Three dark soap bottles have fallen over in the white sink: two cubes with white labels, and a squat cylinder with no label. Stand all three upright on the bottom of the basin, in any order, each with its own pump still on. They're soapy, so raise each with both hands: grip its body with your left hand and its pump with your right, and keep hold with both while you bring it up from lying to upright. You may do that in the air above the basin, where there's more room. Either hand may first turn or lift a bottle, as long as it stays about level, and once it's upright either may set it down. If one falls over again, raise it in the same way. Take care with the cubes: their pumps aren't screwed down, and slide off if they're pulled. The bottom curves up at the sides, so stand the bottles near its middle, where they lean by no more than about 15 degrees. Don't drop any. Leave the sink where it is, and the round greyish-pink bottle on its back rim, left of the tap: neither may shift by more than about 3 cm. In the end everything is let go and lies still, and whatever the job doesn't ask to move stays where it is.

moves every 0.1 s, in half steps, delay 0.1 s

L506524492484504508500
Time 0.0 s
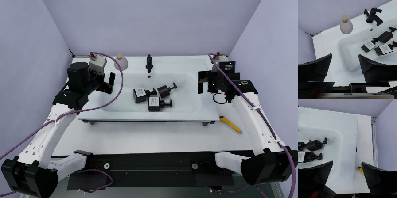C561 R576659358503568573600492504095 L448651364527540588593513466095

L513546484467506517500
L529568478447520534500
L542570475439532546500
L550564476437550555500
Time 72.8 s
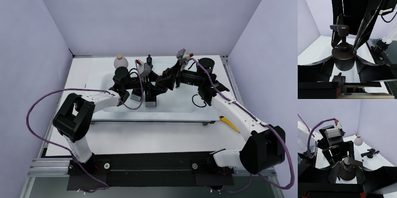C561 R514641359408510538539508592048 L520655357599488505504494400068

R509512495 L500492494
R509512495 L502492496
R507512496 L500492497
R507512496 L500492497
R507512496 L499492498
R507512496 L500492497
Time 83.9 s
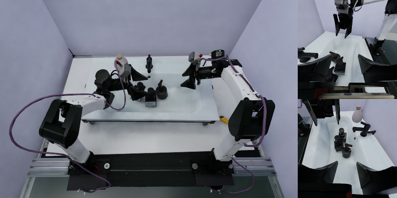C561 R543662370411540521522498597062 L500655356599488510509491401091

R498506501
R500508503
R501510502
R501510502
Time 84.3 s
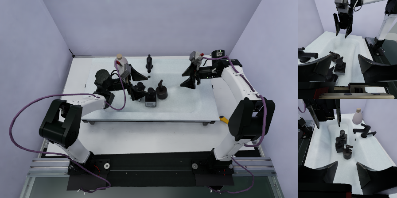C561 R542661369410538520522500598062 L500655356599488510509491401091

R503510503
R503510503
R501508502
R501508502
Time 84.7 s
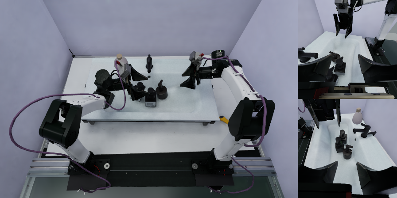C561 R542662369410538520522500598062 L500655356599488510509491401091

R501506502
R501504502
hold
hold
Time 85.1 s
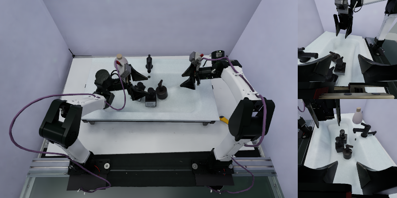C561 R542662369410538520522500597062 L500655356599488510509491401091

hold
hold
hold
hold
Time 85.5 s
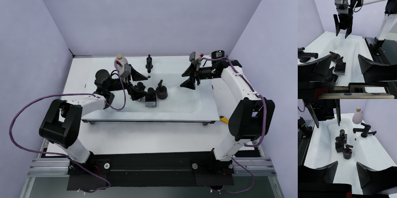C561 R542662369410538520522500597062 L500655356599488510509491401091

hold
hold
hold
hold
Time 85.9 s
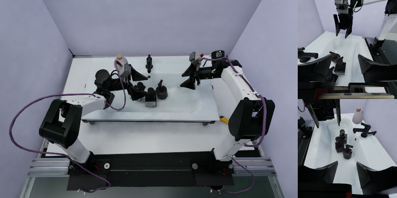C561 R542662369410538520522500597062 L500655356599488510509491401091

hold
hold
hold
hold
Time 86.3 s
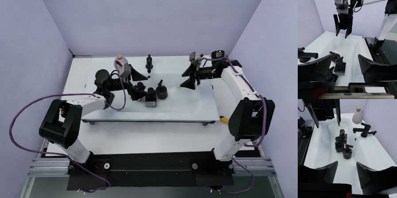C561 R542662369410538520522500597062 L500655356599488510509491401091

done
